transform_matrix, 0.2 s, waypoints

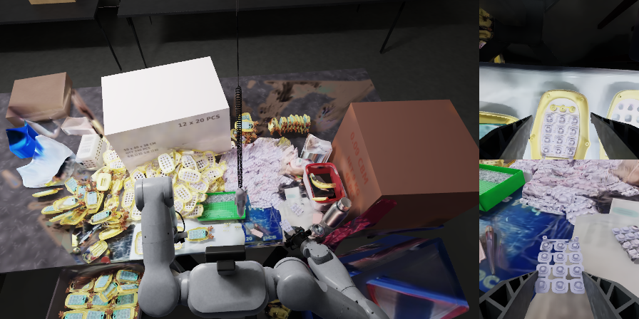R 306 -290 45, 72 34 -60, 41 -91 -2, 41. L 269 263 50, -2 -1 -100, -13 99 -1, 55. Camera -126 -27 1407, 53 -3 -85, -5 -100 0
right matrix: 0.553 0.414 0.723 0.306 0.231 -0.910 0.345 -0.290 0.800 -0.024 -0.599 0.045; gripper: 0.041
left matrix: -0.992 -0.127 -0.025 0.269 -0.127 0.992 -0.013 0.263 0.026 -0.010 -1.000 0.050; gripper: 0.055

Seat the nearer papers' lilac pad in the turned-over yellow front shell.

right matrix: 0.527 0.520 0.672 0.299 0.303 -0.854 0.423 -0.239 0.794 -0.019 -0.608 0.055; gripper: 0.034
left matrix: -0.960 -0.276 -0.055 0.271 -0.275 0.961 -0.027 0.259 0.060 -0.011 -0.998 0.060; gripper: 0.056
